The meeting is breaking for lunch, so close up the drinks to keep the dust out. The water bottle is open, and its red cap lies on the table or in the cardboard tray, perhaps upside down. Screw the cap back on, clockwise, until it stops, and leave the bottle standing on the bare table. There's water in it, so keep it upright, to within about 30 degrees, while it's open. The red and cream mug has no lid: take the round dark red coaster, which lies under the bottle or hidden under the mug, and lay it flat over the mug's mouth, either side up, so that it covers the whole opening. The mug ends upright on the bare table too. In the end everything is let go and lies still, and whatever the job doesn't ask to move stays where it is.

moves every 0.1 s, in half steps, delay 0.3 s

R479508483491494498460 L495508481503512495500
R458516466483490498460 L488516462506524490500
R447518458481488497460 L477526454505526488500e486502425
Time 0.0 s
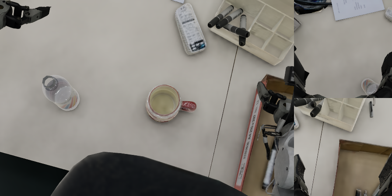C579 R581713300513558581599500484121e559707179 L438677341542559568584502446120e382685240

R447518456482488496461 L475530455503524487500e484496428
R447518456482486496473 L475536455503524489500
R447520456481486497488e521492486 L476536457503524489500
R449518458480488495500e526492489 L478540458503522489500
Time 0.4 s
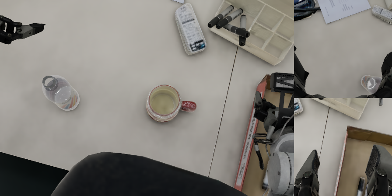C579 R573716293509566574600497491070e560706177 L437679334558553562573500432120e381686230

R447518458480486495500 L479540462503522489500
R447518458481486497500 L481542462503522489500
R447518458482488496500 L480544464504520491500
R447516458482488496500e581472507 L482548465502518491500e435428468
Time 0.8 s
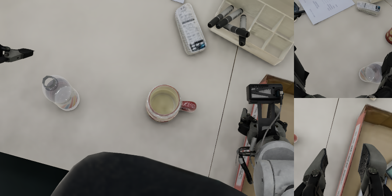C579 R563720284504576564600494501051e564705174 L433686324573545551558498419120e381686220

R445518457481486497500e659434529 L485548469501518489500e382354476
R456516458481482493500 L487562458500524494500e378326502
R458516460481484491500 L486574450498526494500e405344526
R454516459481486493500e603414588 L487578445498528492500e434378541
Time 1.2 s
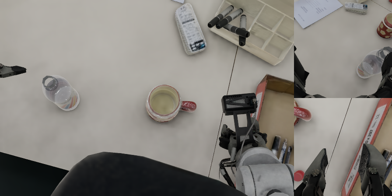C579 R551724275500585553599494509051e573701176 L431692319583537543547498412120e376681215

R458514462483484492500 L485582446498526492500e459416548
R455514463482484495500 L484580450498524492500e480454547
R453514463482484495500e530440595 L483572459498520494500e493484541
R457516464483484492500 L488560472501516496500
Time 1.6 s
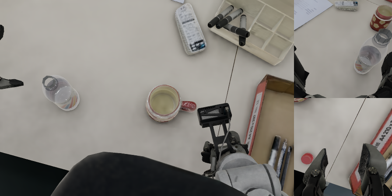C579 R541729266498592540598493519051e597685190 L429701313589532533535499406120e362660217

R458516466484486494500 L494552479502514493500
R455518463482486495500 L504550484502514493500e505506550
R455518463482486495500e480470586 L511552487502514493500e507506556
R474510482491490496500 L506532490501510498500
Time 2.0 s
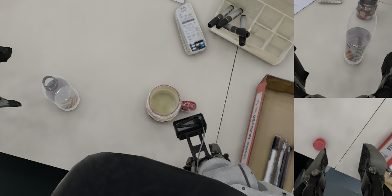C579 R531732257497596527595494530051e602675207 L427715305594527519520498402120e361656225

R483518490491492496500 L512526497501506498500
R479528483485492498500 L516526500503508497500
R478530479485490498500e479492539 L520528499501506496500e512516530
R488518487491496498500e489480534 L511514503e504494530
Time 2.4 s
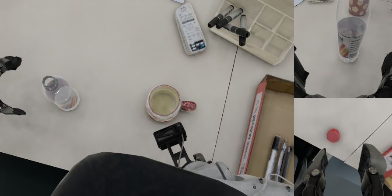C579 R524735251498599516592496538051e599671220 L428723302597523512512499401120e362659233

R500516500497496497500 L508512500500504500500
R498520501495496497500 L511512501
R497522497493496498500 L513512503501504498500
R496518495494496500500e493488519 L511510501e505502517
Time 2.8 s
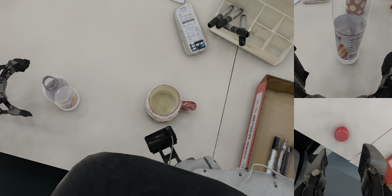C579 R520740248498600508590498543051e596670226 L431728301597521508508499400120e364662238

R498516494494498500500e495482520 L509506504e501494518
R503512503 L506508498
R501512502498498499500 L506508500500502500500
R499514498496496499500 L507508502
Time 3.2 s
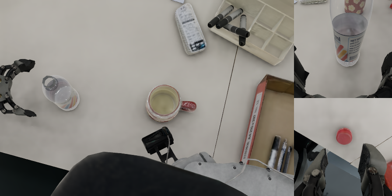C579 R519744247499600503589500545051e595670228 L433730301598520506506500400120e365664240

R499512496e493490514 L509506502
R499506496e495488514 L504502501e501494512
Le499492511
hold
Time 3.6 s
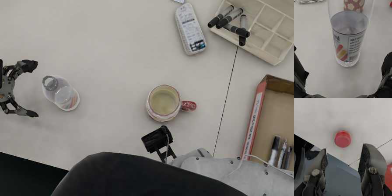C579 R519746247499600501589500546051e594669230 L434731301598520505505500400120e366664241

hold
hold
hold
hold
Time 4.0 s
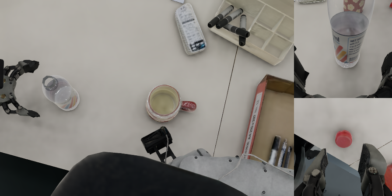C579 R520746247500600501588500547051e594667231 L435731301598520505505500400120e366663242

R501514498 L520504497500502500480
R501526496 L540508495500502500480
R502528493 L552508492501502498487
R502524493 L544506492
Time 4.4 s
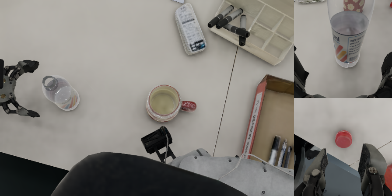C579 R520747248500600501589500546051e594668231 L435732301598521505505500400113e366664242

R500520494 L534502497e502500508
R501512496e497498505 L522500498e499492511
R501510496e498496507 L515502496
R502508499 L516504498
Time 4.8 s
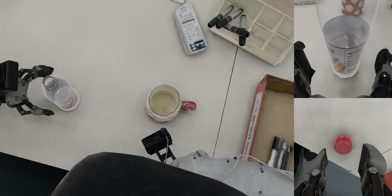C579 R520751247500600501589500547051e593669230 L443734300598520505505500400101e367666242

R501510498 L518502497
R501508498 L518500497
R501508496 L516500498
R501508498 L516500498
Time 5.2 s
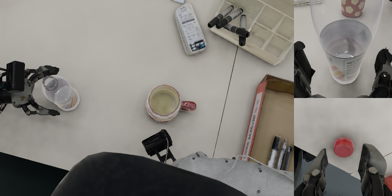C579 R520753246500600501589500547051e593669230 L446734300598520505505500400101e368666243

R501510498 L518500497e500494508
R501508498 L514500498e499492511
R499504498499500498468 L505502496501502502460
R499500498500500500468 L502500499501500502460
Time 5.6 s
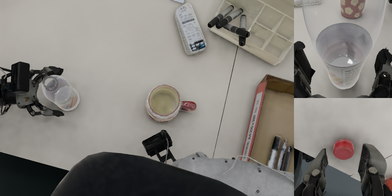C579 R520755246500600501589500547051e593670230 L449735300598520505505500400101e368667243

R499500498500500500480 L502498499500500500464
R500500500500500500488 L499498498500500500483
R499500498500500500488 L499498498500500500485
R499500498500500500488 L500500500500500500485
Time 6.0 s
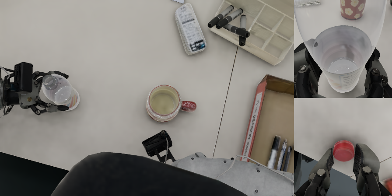C579 R520756246500600501589499546032e593670230 L450735300598520505505500400069e368666245

L502500499500500500485
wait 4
R497470503500492500490 L504490499
R495440505500484500490 L506482498
R493426514502482501490 L504480499
R487428522502478501490 L513490494
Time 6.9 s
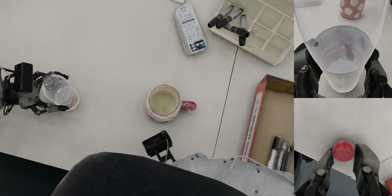C579 R520755246500600501588499547032e593669230 L450735299598521505505500400068e368665245

R481430528502472499490 L525496491
R483444528502478501490e486446539 L525498491
R479450530502476501490e482440540 L528498490
R479448537502466499490 L534500489
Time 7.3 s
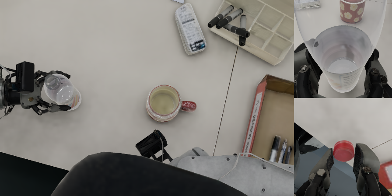C579 R518742247500600500580500560032e593662235 L453732299598521505505500400068e367664244

R472448543504464499490 L540498487
R471450545504466499490 L538498488
R470452541502466499490e464434537 L538498488
R470452543502466501490e466424534 L539498485
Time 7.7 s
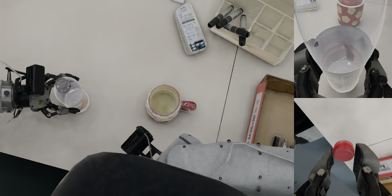C579 R514731252500600499565501576032e589652243 L459732297598521505505501400068e367665244

R474450549504464499490 L539498485
R473452545502466499490 L539500485
R468450544502466501490 L540500487
R470450541502466501490e463434516 L540498487
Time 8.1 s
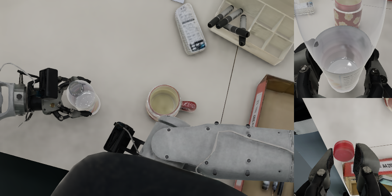C579 R507722259499600499542501591032e582641249 L466732295598521505505501400068e368667243

R469450539502466499490e461426515 L540496487
R475450546505466496490 L540496487
R472452543502466499490 L541496489
R467450540501466502490e464448504 L541496489
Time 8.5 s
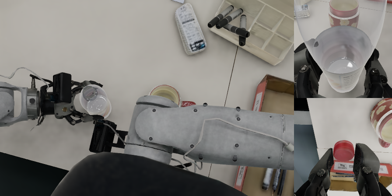C579 R501712266499600499517501599032e576632253 L474732292598521505505500400068e370670243

R467450540502466501490e459440503 L529504492
R472450543504466499490 L519514495
R468456544502466499490 L508516500
R461458546502466501490e452460500 L502508501
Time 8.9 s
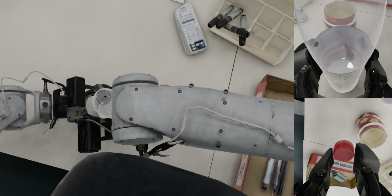C579 R495703274499600499490501599032e568623255 L481732290598521505505500400068e372673242

R460468544501470502490e448458500
R470478541502478499490
R474486534502484499490
R484492519502490499490
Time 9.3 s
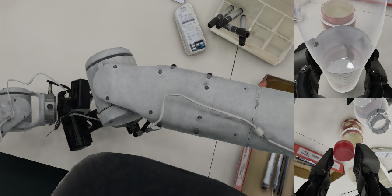C579 R488695281499600499464501593032e560616255 L483735289598521504505500400068e373675242

R485496514501492502490e476480496
R484498517501492502490e474480495
R489494522502494499490
R490496515500494500490
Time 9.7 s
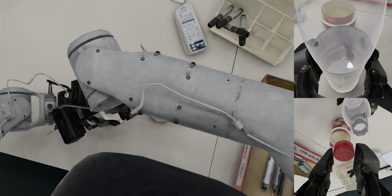C579 R483693287499600499454500589032e553614256 L483735290598521505505500400068e374675242

R489498513
R489500511500496500490
R491500511500494500490
R490498509
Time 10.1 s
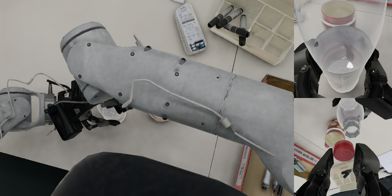C579 R481693290499600500449500586032e549612255 L483735290598521505505500400068e374675242

R489498507501496502490
R493498504
R496498501
R496498501
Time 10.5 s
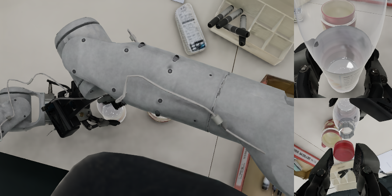C579 R480693291500600500446500584032e547613256 L483735290598521505505500400068e374675242

R496498501
hold
hold
hold
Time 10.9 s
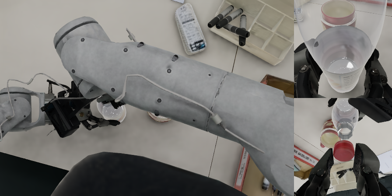C579 R479693292499600500446500584032e547613256 L483735290598521505505500400068e374675242

hold
R496504499
R493506498
R491508496
R493510498
R493512498
R495510497
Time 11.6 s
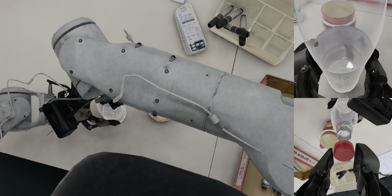C579 R478693291499600500445500584032e546614256 L483735290598521505505500400068e374675242

R499512498
R502516499
R502516499
R502516499
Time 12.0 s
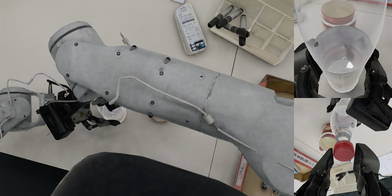C579 R476695291499600500445499584032e545615257 L483735290598521505505500400068e374675242

R502516499
R504514499
R502514499
R502514499
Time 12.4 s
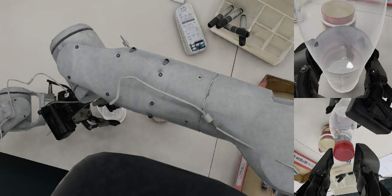C579 R476698291499600500445499584032e545617257 L483735290598521505505500400068e374675242

R502512499
R502508499
R502506499
R502506499
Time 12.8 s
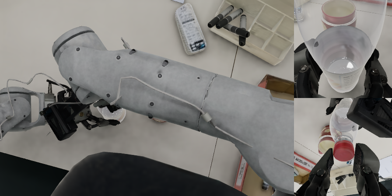C579 R476700291499600500445500584032e545618258 L482735290598521505505500400068e374675242

R500506500
R500506500
R500506500
R500506500
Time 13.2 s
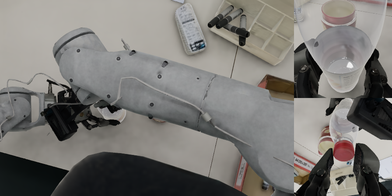C579 R477701291499600500445500584032e545619258 L483735290598521505505500400068e374675242

R500504500
hold
hold
hold
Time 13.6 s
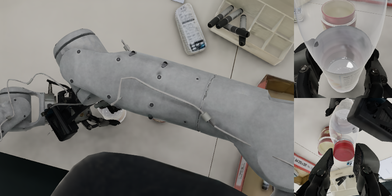C579 R477702291499600500445500584032e545619258 L483735290598521505505500400068e374675242

R500502500500530500490
R500504500500556500490
R502506501499562498490
R502508501499564498490
R504506501499564498490
R504508501499562498490
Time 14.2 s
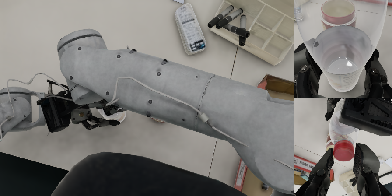C579 R476703291499600500470500595032e545618258 L483735290598521505505500400068e374675242

R504506501499562498490
R504504501501564498490
R504506501501564498490
R504506501500562500490
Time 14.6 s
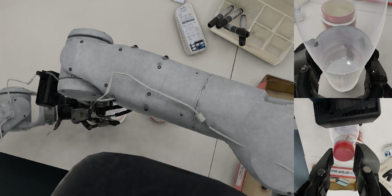C579 R476703291499600500517500598032e544618257 L483735290598521505505500400068e374675242

R504504501500562500490
R504506501500564500490
R500500500500500500490
R500500500500500500490
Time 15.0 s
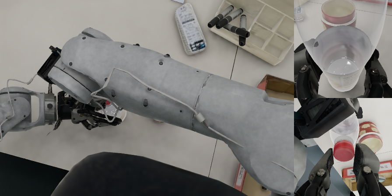C579 R476703290499600501561500579032e543618257 L483735290598521505505501400068e374675242

R502500499500518500490
R500502500500508500490
hold
hold
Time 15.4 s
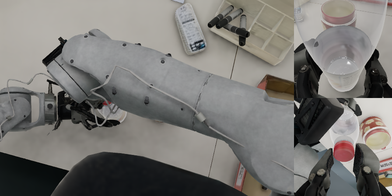C579 R476703290499600501573500568032e544618258 L483735290598521505505501400068e374675242

R500500500500500500515
R500500500500500500515
R502502499500500500511
R502500499
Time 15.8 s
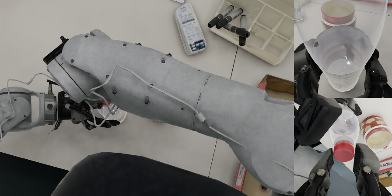C579 R476703290499600501574500567033e544618258 L483735290598521504504500400068e374675242

hold
hold
hold
R502470499500500500505
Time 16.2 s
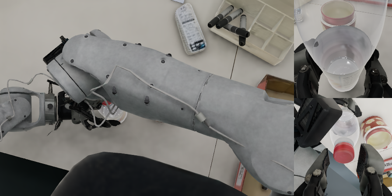C579 R476703290499600501574500567045e544618257 L483735289598520504504500400068e374675242

R504440499500500500505
R499422502
R499450502
R521466494502502501510
R547466483500506500510
R534474487500504500506e530462481
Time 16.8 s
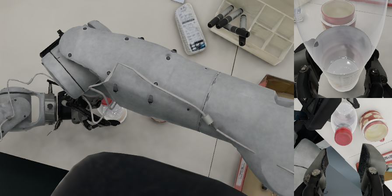C579 R477693290500600501574500567050e546613256 L483735290598520504504500400068e374675242

R537488484e530466481 L496490501
R557496480502504499500 L492480502
R567496478500508500500 L477484506
R565498474500506500500 L463494510
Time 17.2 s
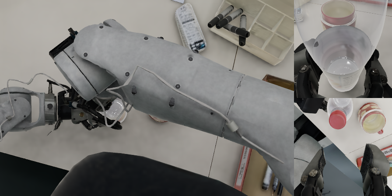C579 R484688287499600500576500565059e552608253 L483734290598520505505500400068e373675242

R565498474500506500500 L454500514
R565496474500506500500 L452502515
R564496474500506500500e553478465 L454502514
R564496474502506499500e552478461 L454502514
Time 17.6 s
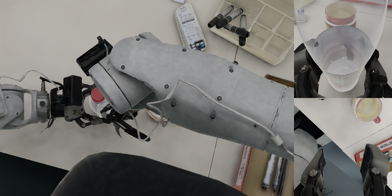C579 R496687282499600501579500561059e564604249 L478732291598520504504500400068e371672242

R566496476501506498500 L454502514
R566496476500506500500 L454502514
R566496476500506500500 L454500514
R566496476502506499500 L454500514
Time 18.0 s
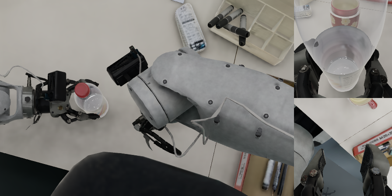C579 R510687277499600501582500558059e575601242 L469732294598520504504500400068e369668243

R565498474502506499500 L454502514
R565498474500506500500 L454502514
R565496474500506500500 L455500516
R566496476500506500500 L455498516
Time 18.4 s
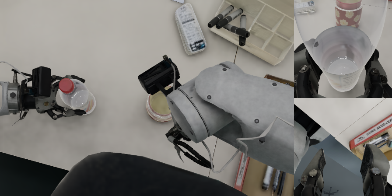C579 R523687272500600501584500554059e587601233 L460732296598520504504500400068e368666244

R538498486 L472498512
R532498487502504499500 L486506508
R538496486e518490460 L491510505
R539496485500504500500e516488458 L493512504
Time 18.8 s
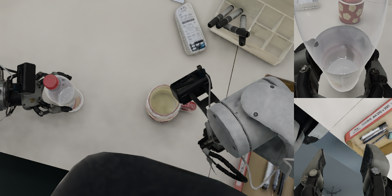C579 R535686266500600500586500550059e596601223 L452732299598520504505500400068e367664244

R525496493 L497506503
R519498495
R521498492
R521498492500502500500 L500500500
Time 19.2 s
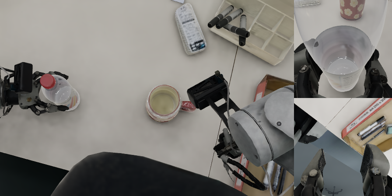C579 R542686264500600501588500548059e599601217 L450734299598521504505500400068e367665244

R515498494e499486480 Le501494512
R514500496e495482483 L501500502e501492512
R514498496501502498500 L499502502
R511498495
